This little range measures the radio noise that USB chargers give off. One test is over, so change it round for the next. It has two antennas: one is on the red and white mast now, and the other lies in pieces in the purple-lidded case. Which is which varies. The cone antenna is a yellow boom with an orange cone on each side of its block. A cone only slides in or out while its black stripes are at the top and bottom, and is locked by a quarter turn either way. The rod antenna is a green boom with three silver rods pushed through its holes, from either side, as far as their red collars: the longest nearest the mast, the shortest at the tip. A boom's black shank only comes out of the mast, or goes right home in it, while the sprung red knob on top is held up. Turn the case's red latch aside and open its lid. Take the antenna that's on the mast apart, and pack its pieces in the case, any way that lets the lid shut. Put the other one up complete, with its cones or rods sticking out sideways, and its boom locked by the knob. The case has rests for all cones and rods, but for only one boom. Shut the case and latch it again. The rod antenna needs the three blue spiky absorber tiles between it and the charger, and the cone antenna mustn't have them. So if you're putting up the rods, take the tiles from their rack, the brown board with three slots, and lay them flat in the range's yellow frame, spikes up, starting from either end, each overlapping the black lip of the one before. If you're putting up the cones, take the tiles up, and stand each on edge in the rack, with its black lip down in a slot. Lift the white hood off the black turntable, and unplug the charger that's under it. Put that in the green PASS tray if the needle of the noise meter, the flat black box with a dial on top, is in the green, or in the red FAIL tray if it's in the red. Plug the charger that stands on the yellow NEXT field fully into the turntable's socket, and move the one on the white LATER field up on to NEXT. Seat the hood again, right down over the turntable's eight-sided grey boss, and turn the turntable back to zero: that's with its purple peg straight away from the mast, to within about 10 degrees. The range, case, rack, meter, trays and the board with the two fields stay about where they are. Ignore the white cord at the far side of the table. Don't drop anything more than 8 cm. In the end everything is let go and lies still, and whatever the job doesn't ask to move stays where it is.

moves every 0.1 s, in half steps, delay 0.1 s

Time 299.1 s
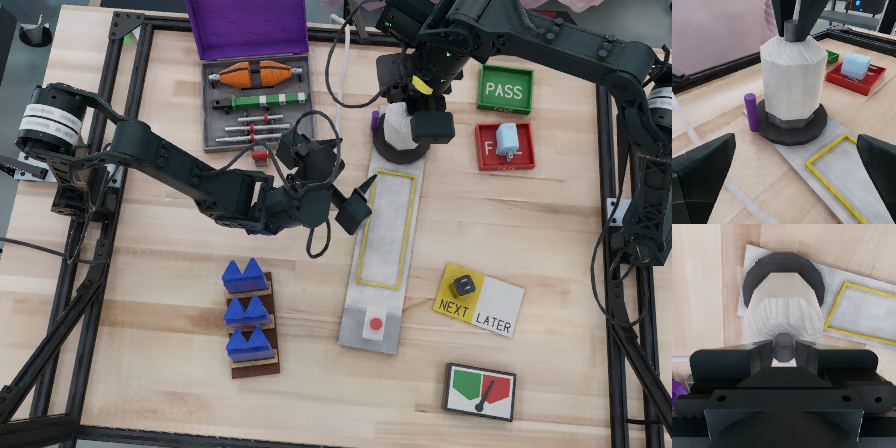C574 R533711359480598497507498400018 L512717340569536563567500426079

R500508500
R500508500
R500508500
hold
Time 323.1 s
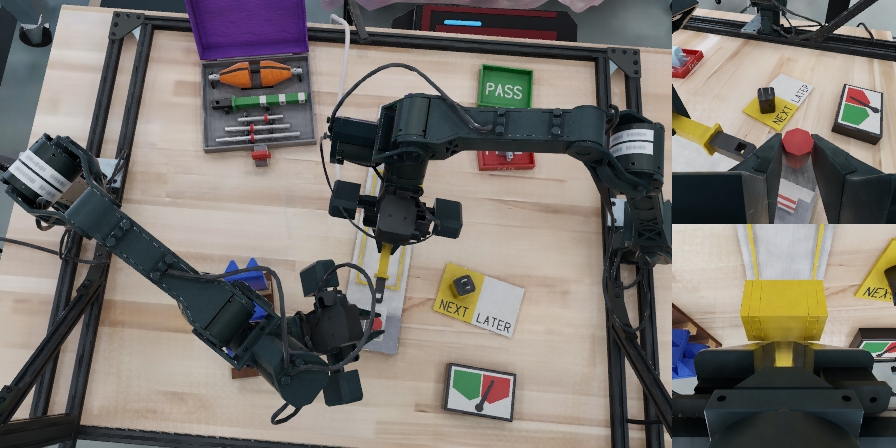C574 R520711298490581443598499482014 L518702272585550519521501402018

hold
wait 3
L500496500
L500490500
L502486501
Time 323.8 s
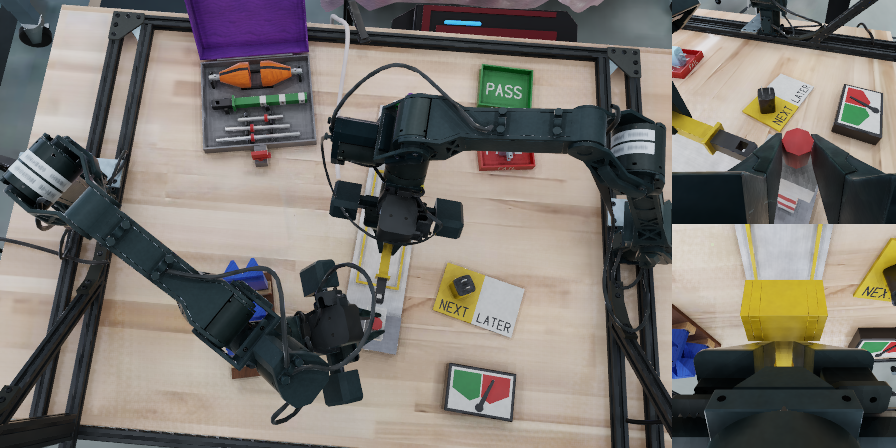C574 R520711298490581443598499482014 L518701272585550519521501402018

L500488500
L500492500
L501496498
hold
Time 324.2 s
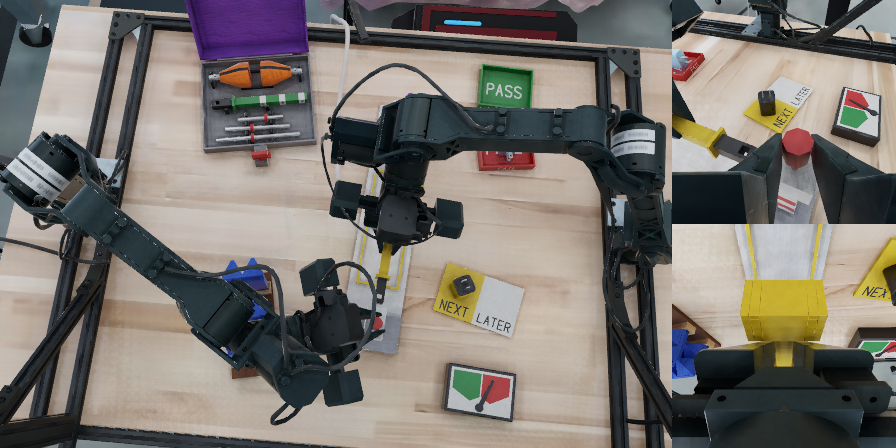C574 R520711298490581442598499482014 L518700272585550519521501402018

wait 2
R499498497
R499496495
R497496493
R497496493
R498498492
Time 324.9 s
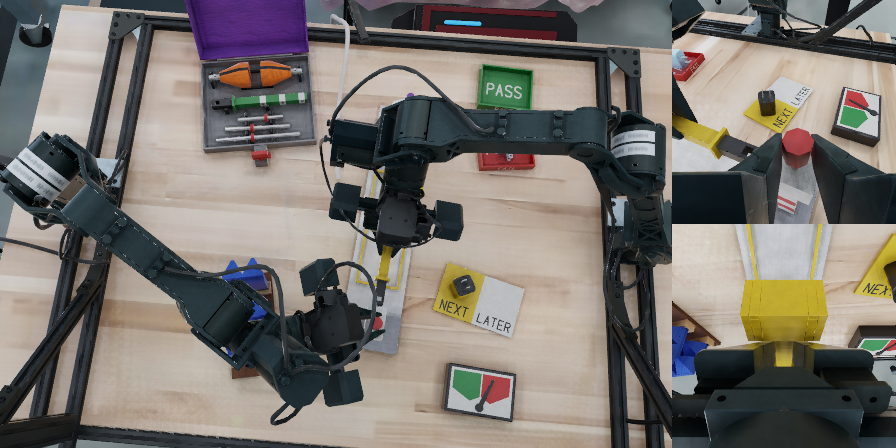C574 R520711297490581442598499483014 L518700272585550519521501402018

R497500493
R499500495
R500500493
R498500492
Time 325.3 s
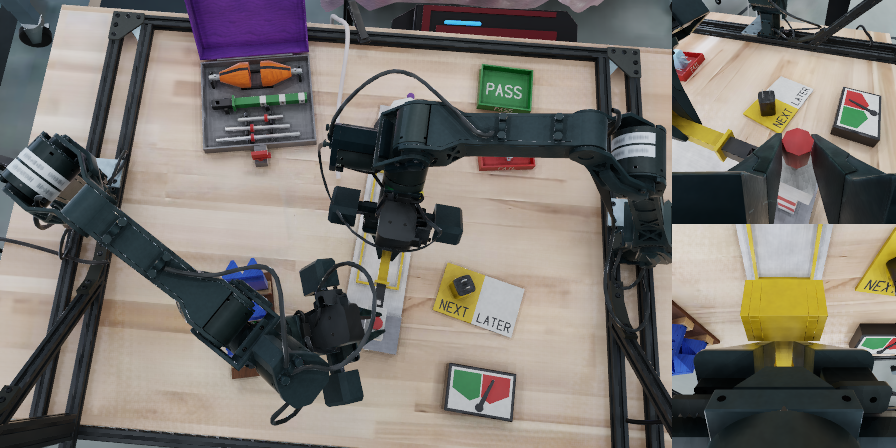C574 R520711295490581442598499483014 L518700272585550519521501402018

R498500492
R499500495
R499502495
R497500493
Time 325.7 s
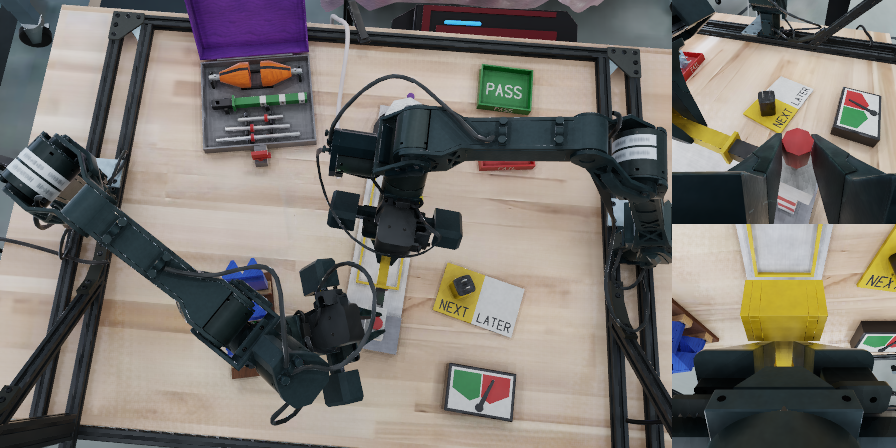C574 R519711294490581442598499482014 L518700272585550519521501402018

R499500490
R498500492
R498502492
R498500492498500499490
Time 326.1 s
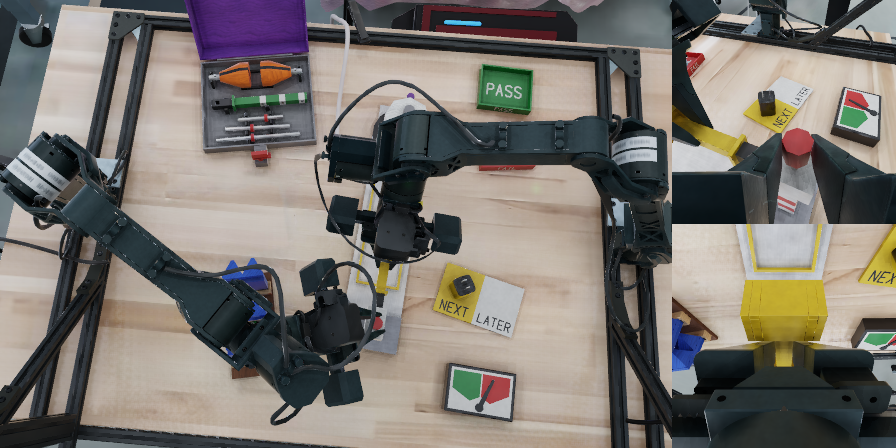C574 R519711292490581442598499482014 L518700272585550519521501402018

R498500492
R498502492
R499502490
R498500492
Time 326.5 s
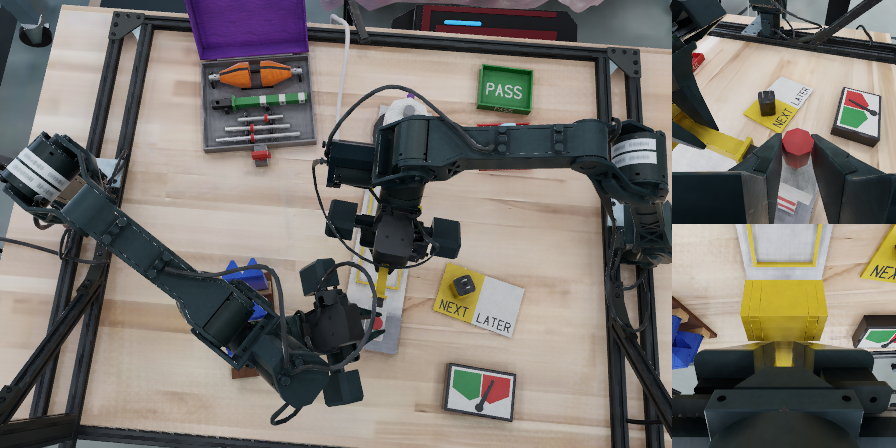C574 R519711290490581442598499483014 L518700272585550519521501402018

R498502492
R498500492
R498500492
R498502492
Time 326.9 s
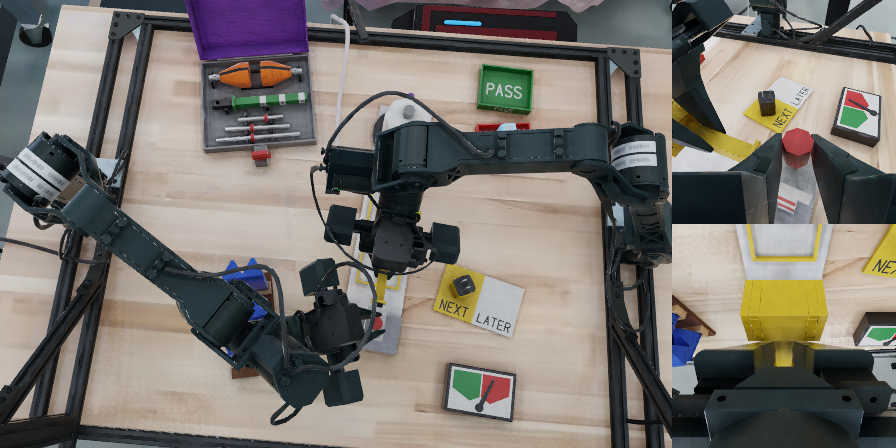C574 R518711288491581442598499483014 L518700272585550519521501402018

R499502495
R499500497
R499500497
hold
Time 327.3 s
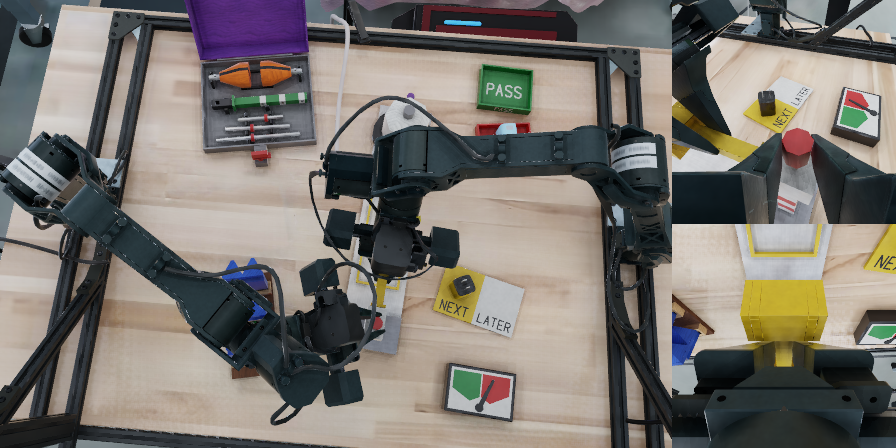C574 R518711287491581442598499483014 L518700272585550519521501402018

R499500497
R499500497
hold
hold
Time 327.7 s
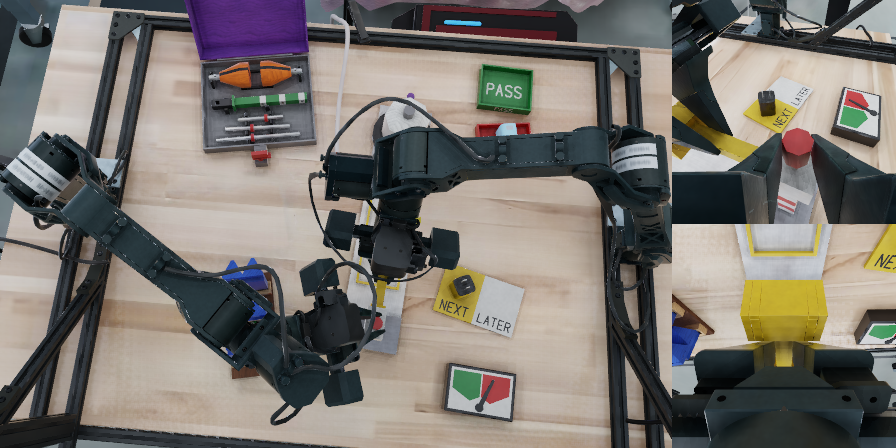C574 R518711287491581442598499482014 L518700272585550519521501402018

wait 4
L500506500
L502508501
L500506500
L500506500
L500508500
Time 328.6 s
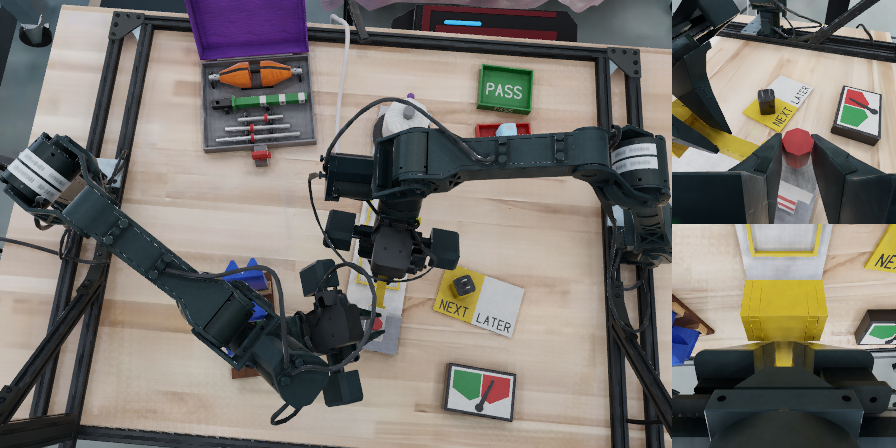C574 R518711287490581442598499482014 L518701272585550519521501402018

L500508500
L500504500
hold
hold
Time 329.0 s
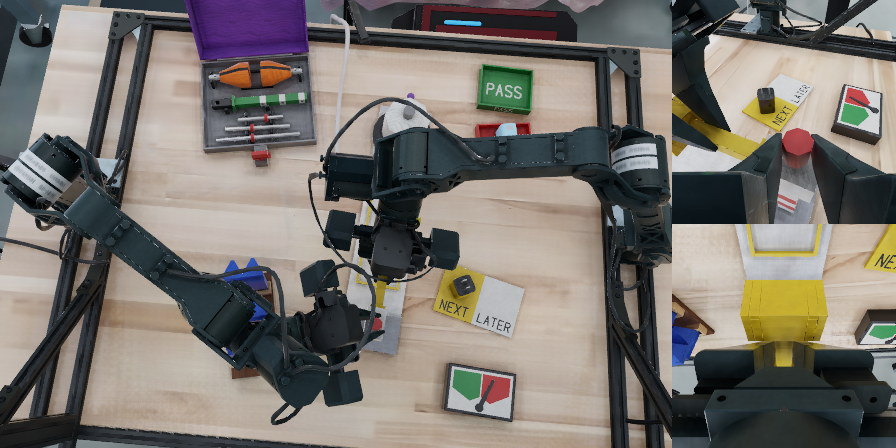C574 R518711287490581442598499482014 L518701272585550519521501402018

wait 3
L500502500500500500517
L500500500500500500517
L500500500500500500513
hold
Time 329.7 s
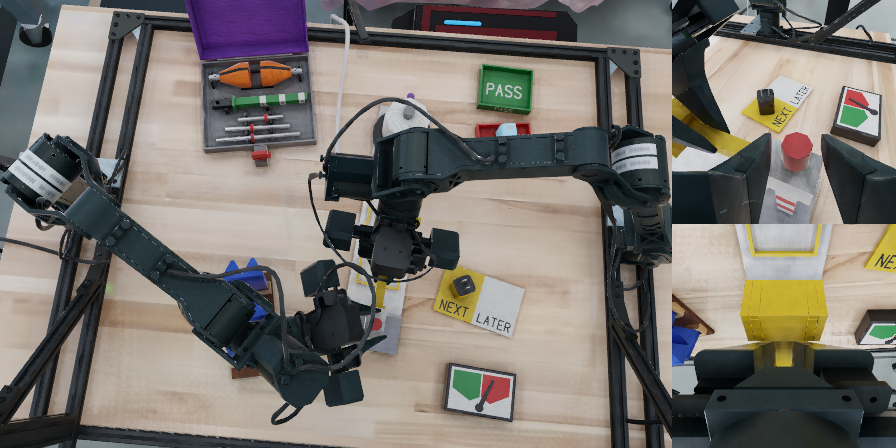C574 R518711287490581442598499482014 L518701272585549518521500402033

hold
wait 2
L487480499
L476458497
L470446496500500500518
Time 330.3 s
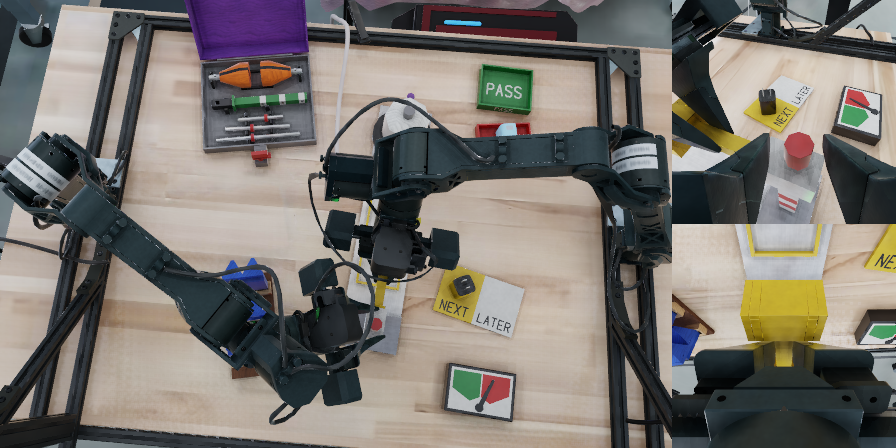C574 R518711287490581442598499482014 L517699272585550519521501402034

L471444494500500500518
L483468497500500500511
L494490499
hold
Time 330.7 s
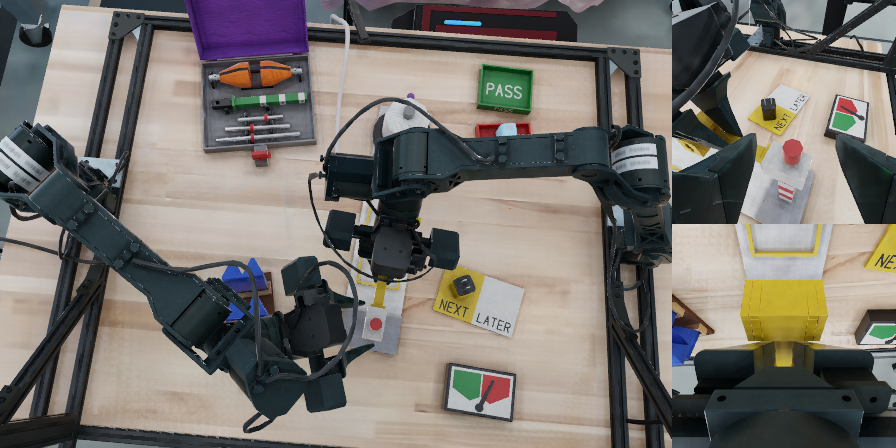C574 R518711287490581442598499482014 L512690271585549519521501402052

hold
hold
R501502498500500500521
R498500499500500500521
R501476505500500500517
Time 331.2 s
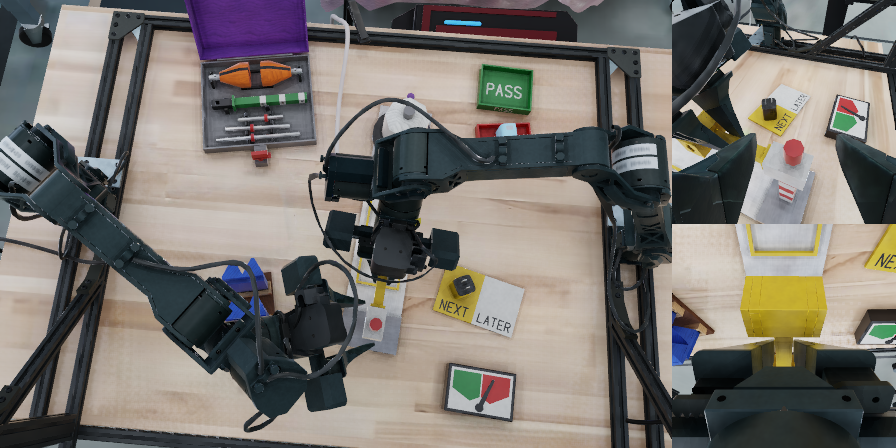C574 R518711286490581442598499483023 L513690271585549519521501402052

R503452514
R505440519500500500509
R503438518500500500509
R502464513502500501506
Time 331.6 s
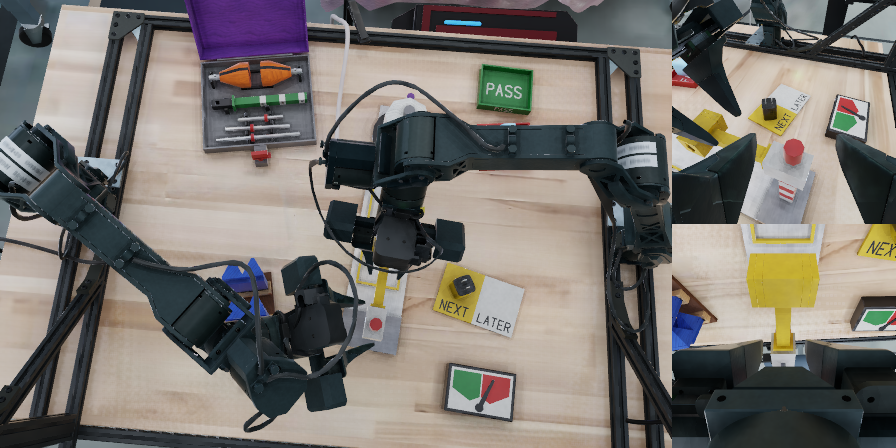C574 R519701288491581442598498482038 L512690271585549519521501402052

R501490505
R501504503
hold
hold
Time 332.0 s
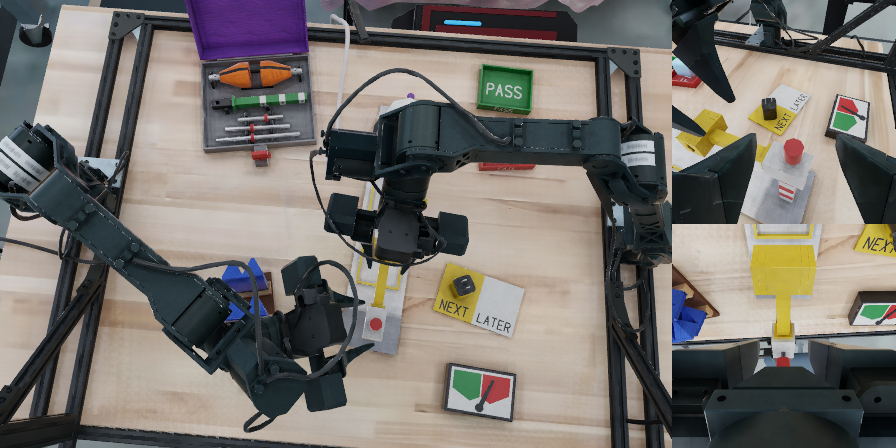C574 R519699289491581442598499482041 L512690271585549519521501402052

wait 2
R502496501
R509490496502504497500
R522480487505510496500
R536472482509514493500
R548466478510518492500
R560462478511522493500
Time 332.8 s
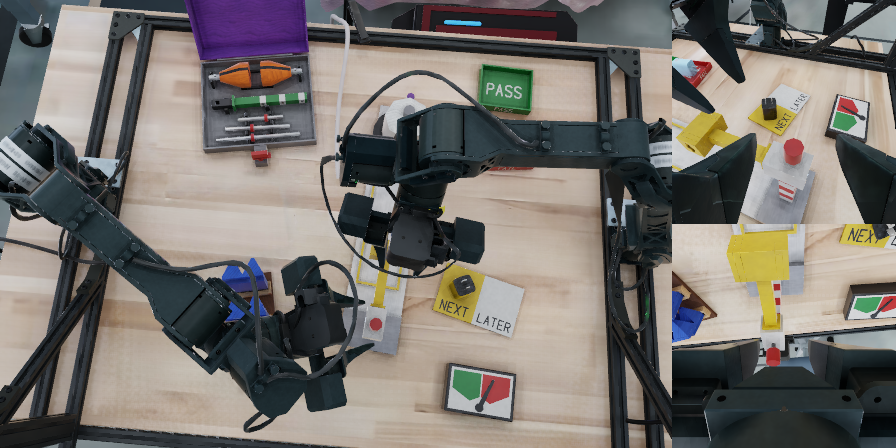C574 R524694287489584446597497476041 L512690271585549519521501402052

R569460479511528493500
R577460481512532496500
R584462485511534497500
R589468488510536499500
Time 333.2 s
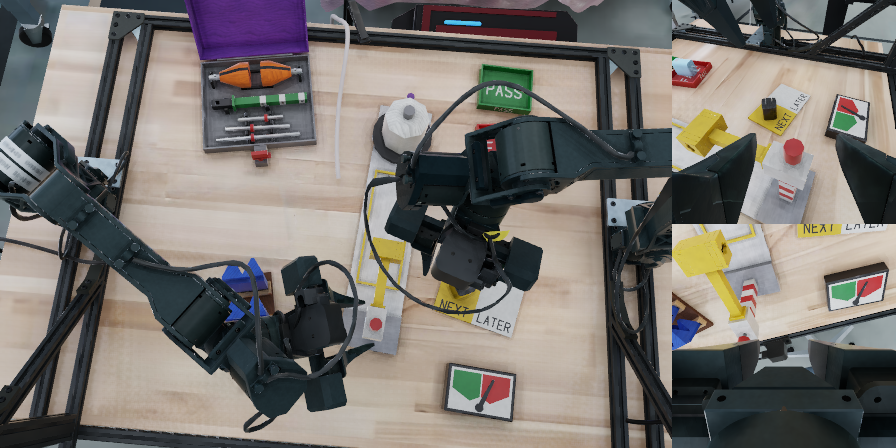C574 R536686284484588455591496460041 L512690271585549519521501402052

R592474495507540500500
R592480499503542502500
R587486506501542505500
R584494511499540506500
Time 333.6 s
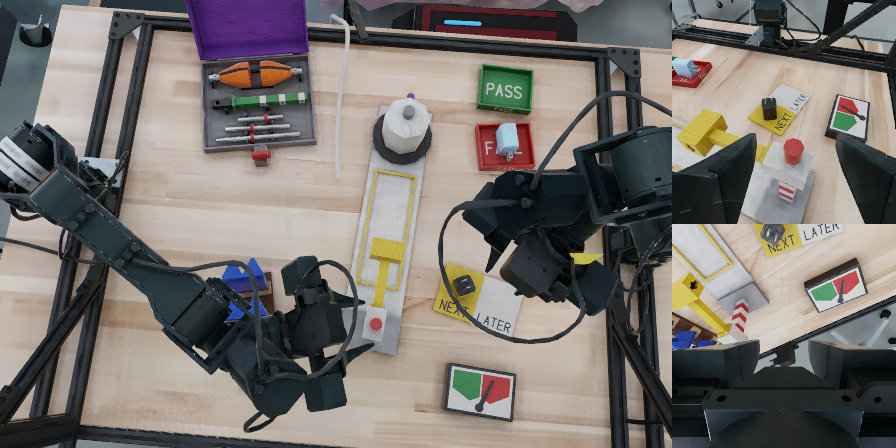C574 R557680283471590467575500434041 L512690271585549519521501402052

R578502514496540507500
R570508516493540508500
R560510517492536509500
R549512520492532509500
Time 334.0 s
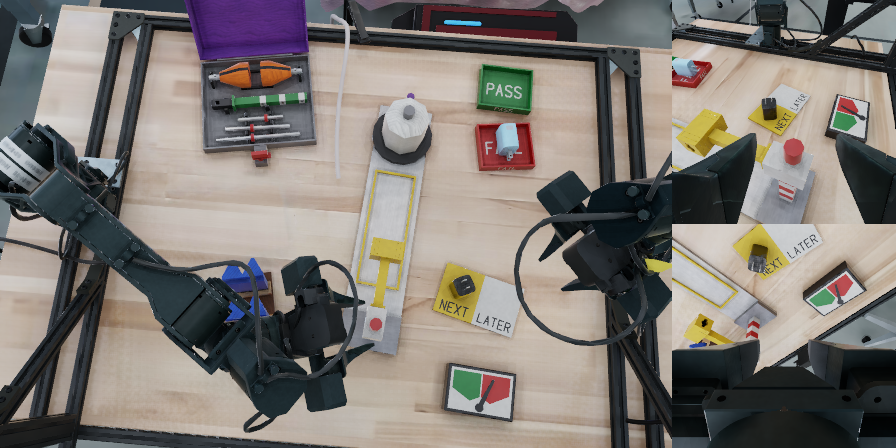C574 R572680286458587474554501416041 L512690271585549519521501402052

R541512518490526508500
R531512514491522507500
R522510511494516506500
R512506507495510504500
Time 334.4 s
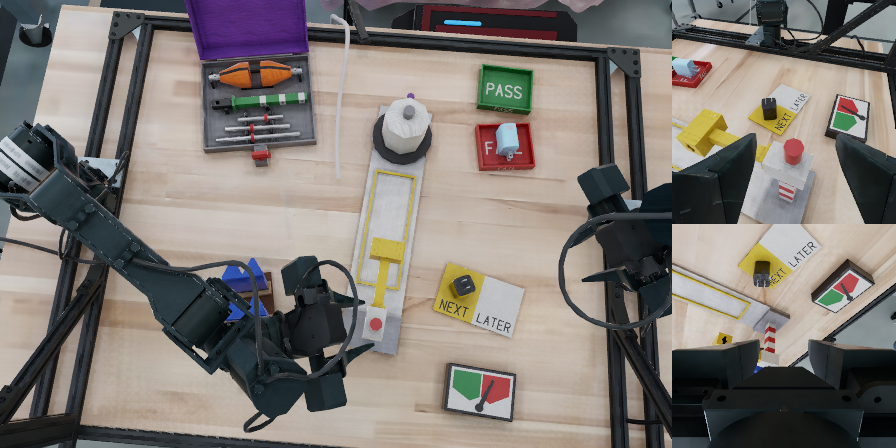C574 R580681289449583477540499408041 L512690271585549519521501402052

R505502503
hold
hold
hold
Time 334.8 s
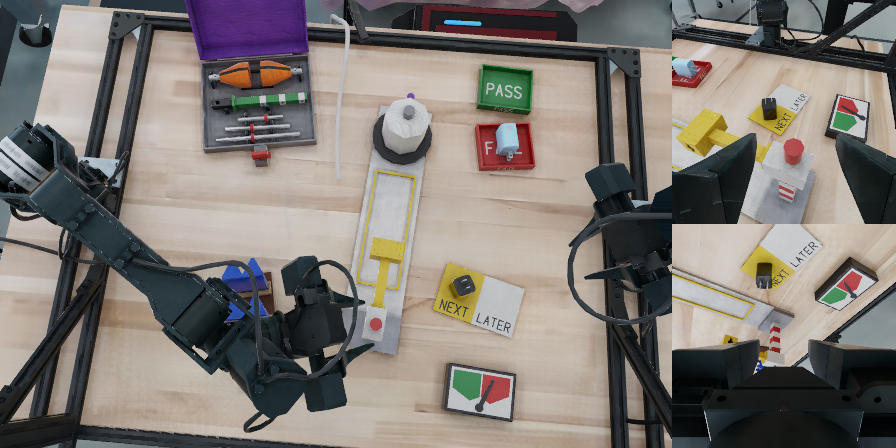C574 R581682290446582478535498407041 L512690271585549519521501402052

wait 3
L502502527504500505500
L507512597511498516500
L499522668518498527500
L480528700520498533500
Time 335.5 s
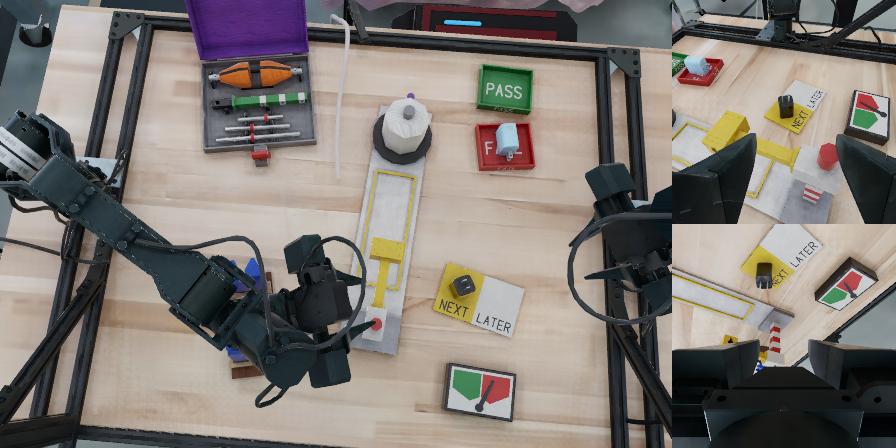C574 R581682290446582478535498406041 L513691284581554522522506403052

L464530679516500531500
L465522619508500521500
L482510545504502509500
L496502507
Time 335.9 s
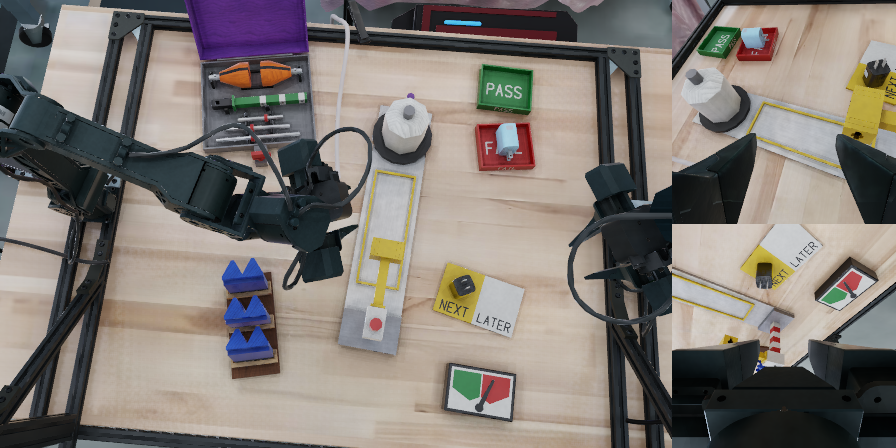C574 R581682290446582478535498406041 L508696314570566528520519404052

hold
hold
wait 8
L500502507
L499510525502500504500
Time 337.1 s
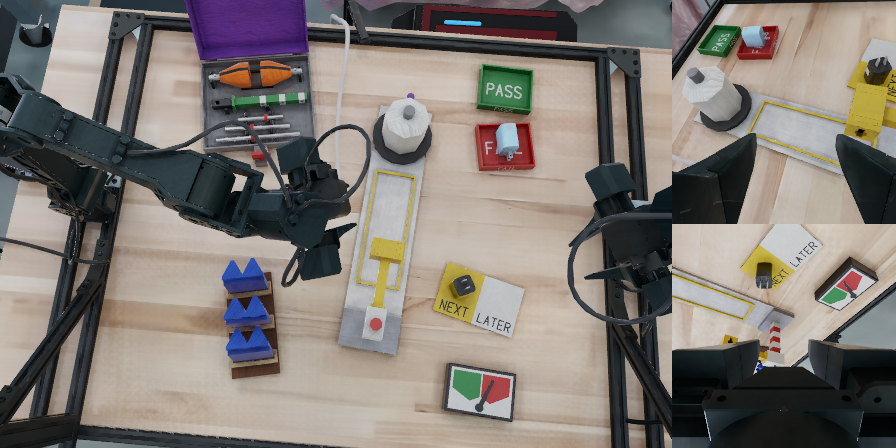C574 R581682290446582478535498406041 L507696314570566527520519404052

L499522553503500511500
L495532579502500515500
L488542600503500518500
L477550615502502520500
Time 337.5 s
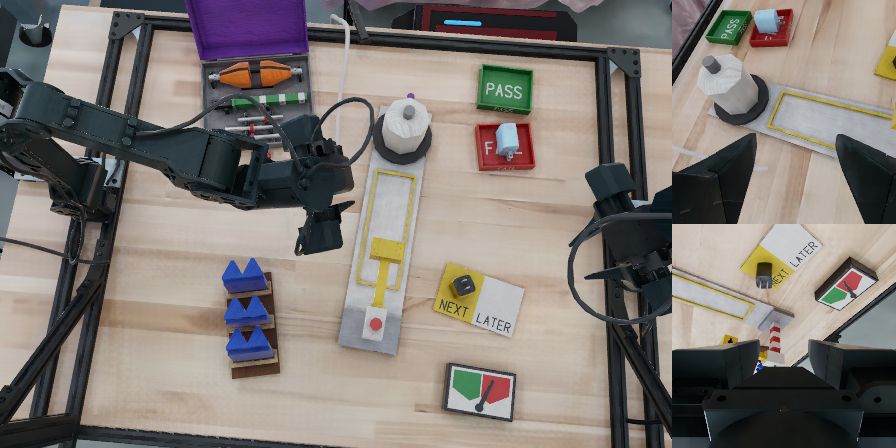C574 R581682290446582478535498406041 L507699323566570528519521404052

L465552624499504521500
L452556630497504521500
L440554630494504517500
L427552624493504515500
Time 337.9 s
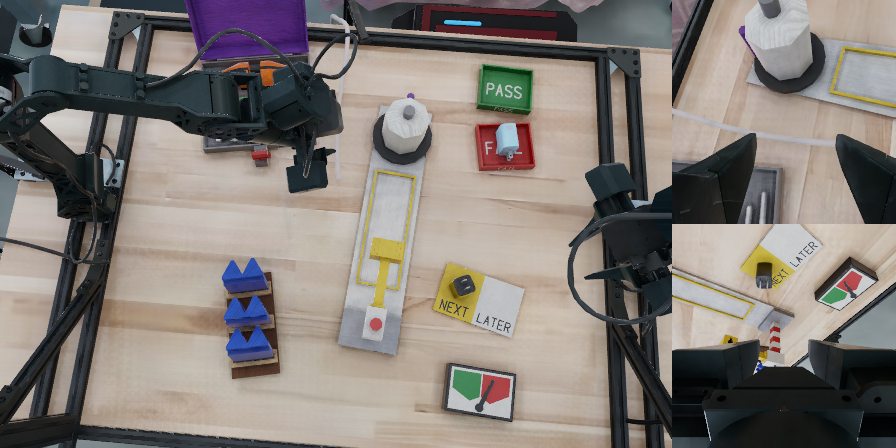C574 R581682290446582478535498406041 L500710348556579526514522404052

L419548615491504511500
L415542603490504505500
L412538587492504502500
L413532574494504499500
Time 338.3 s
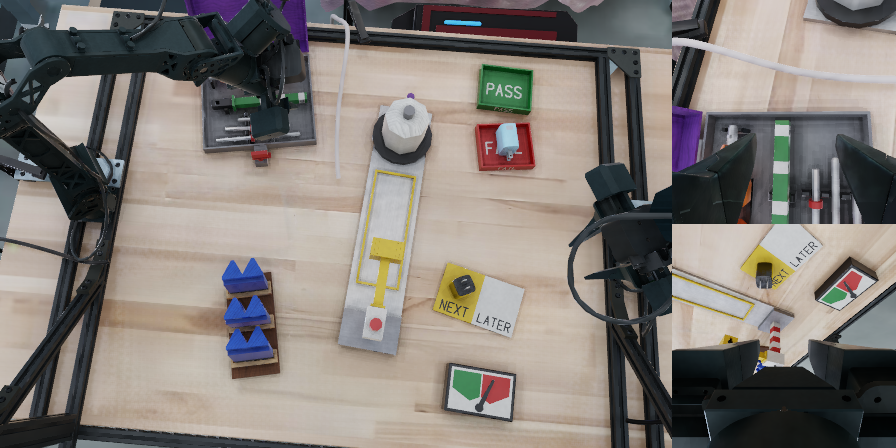C574 R581682290446582478535498406041 L485719372550584520511517402052

L419528561493504496500
L429520548494502494500
L442514535497502493500
L456510523
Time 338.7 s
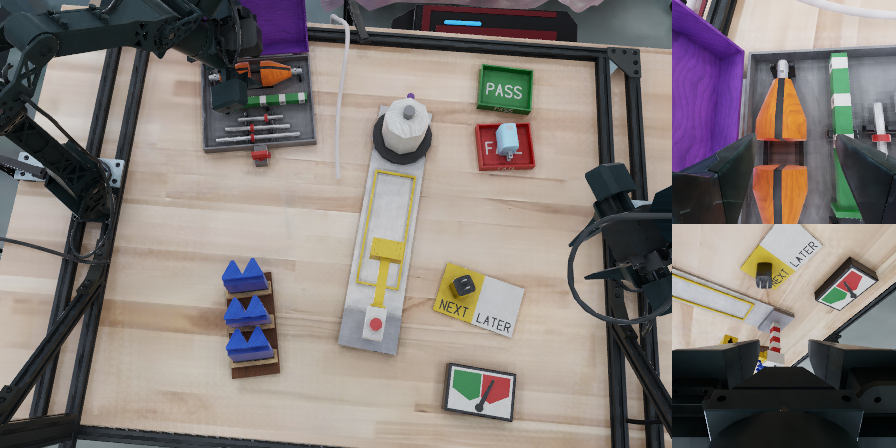C574 R581682290446582478535498406041 L467725386553583514509511401052

L476504513499500497500
L491502504
hold
hold
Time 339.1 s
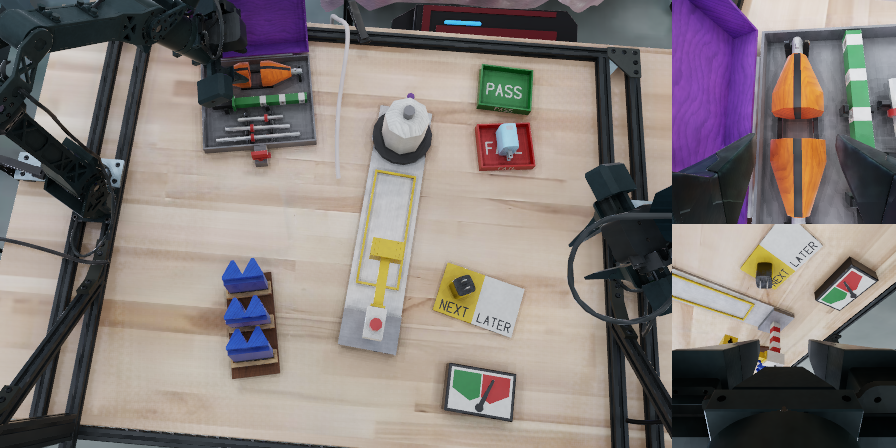C574 R581682290446582478535498406041 L463726388555583514510510401052

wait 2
L500506500
L500514500
L502516501
L500514500
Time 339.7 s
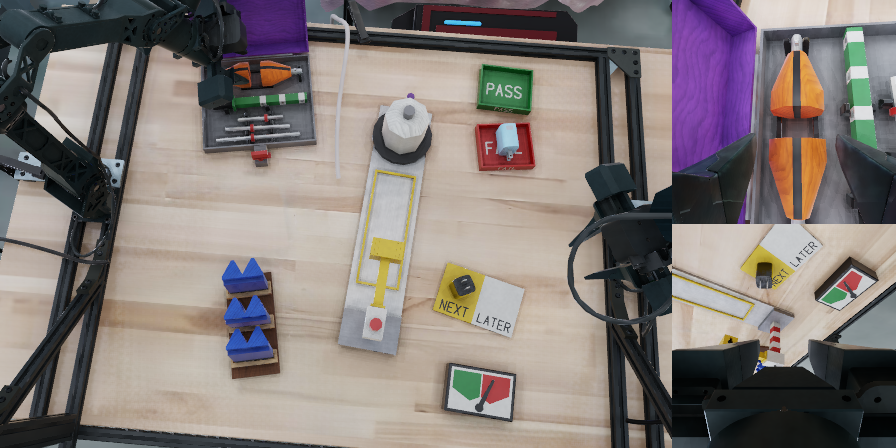C574 R581682290446582478535498406041 L463727388555582514510510401052

L500512500
L500512500
L500512500
L500512500
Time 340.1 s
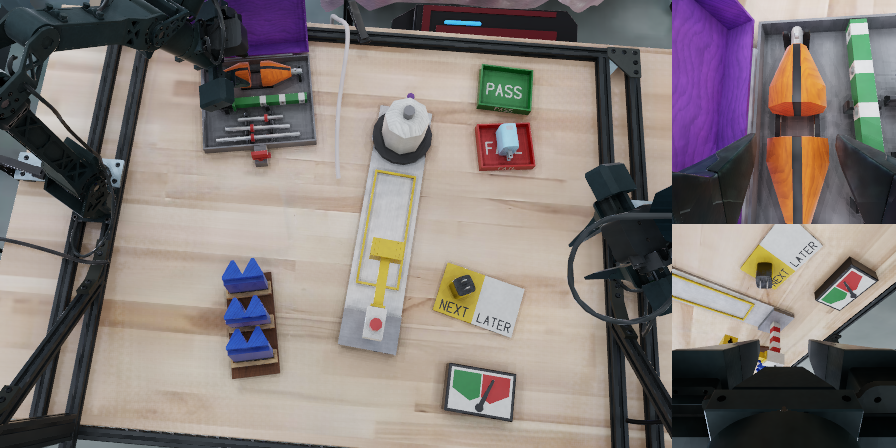C574 R581682290446582478535498406041 L463729388555582514510510401052

L500512500
L500510500
L500510500
L498510499
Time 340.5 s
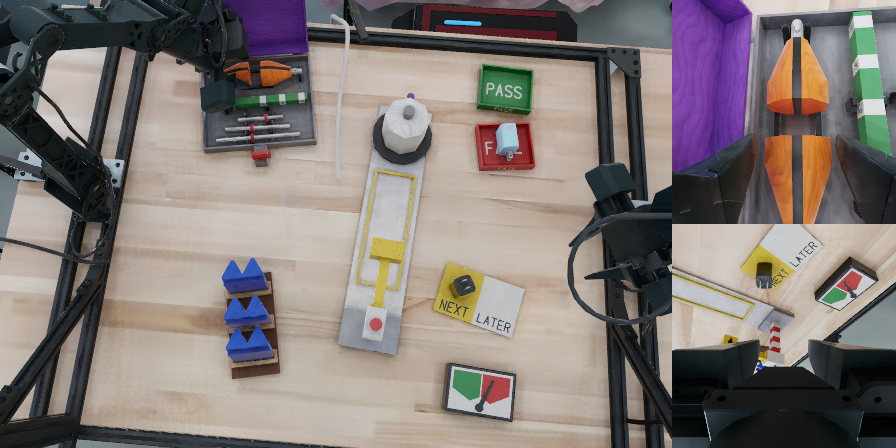C574 R581682290446582478535498406041 L463731388555582514510510401052

L500510500
L500512500
L500512500
L500508500
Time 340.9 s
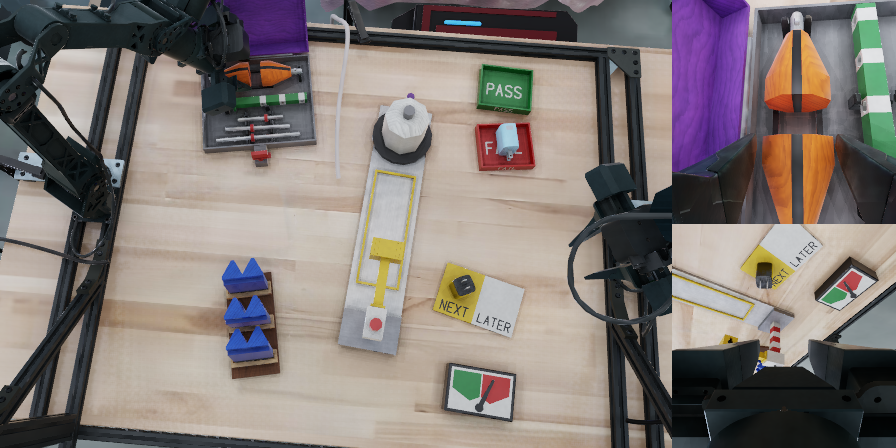C574 R581682290446582478535498406041 L463733388555582514510510401052

L500504500498500499460
L500502500498500499460
L500500500500500500460
L500502500500500500460
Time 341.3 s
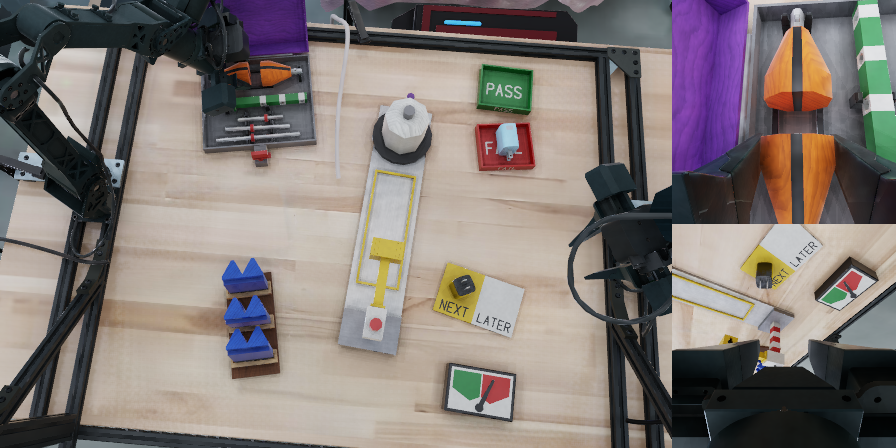C574 R581682290446582478535498406041 L463734388556582513510510401042

L498502499500500500460
hold
hold
hold
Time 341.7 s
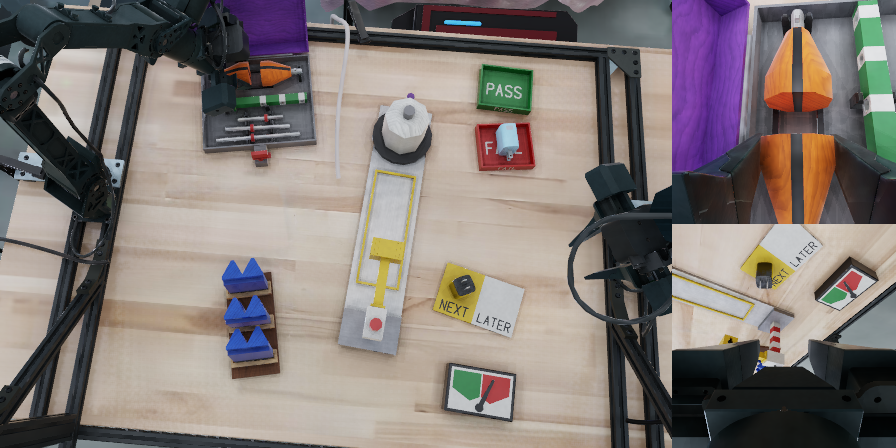C574 R581682290446582478535498406041 L463734388556582514510510401042

hold
L499462497
L499422497
L500438500
L500478500
hold
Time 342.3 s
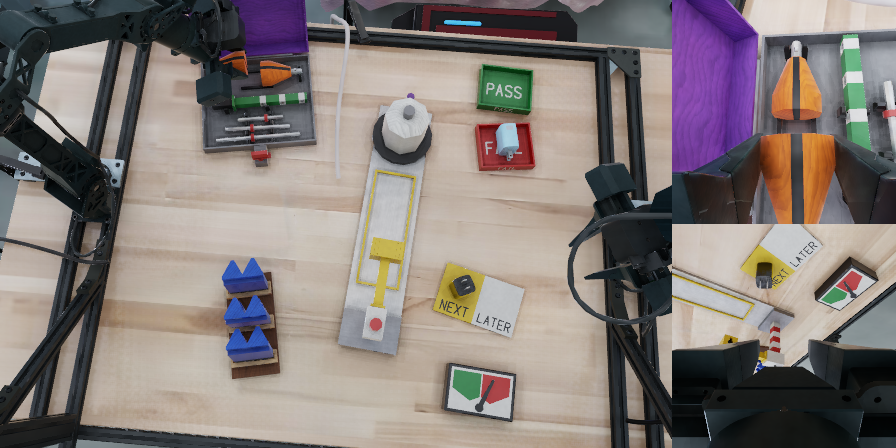C574 R581682290446582478535498406041 L463724388555582513510510401042

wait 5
L505498499
L521494492499502502490
L538488479499506502490
L558482465498508503490
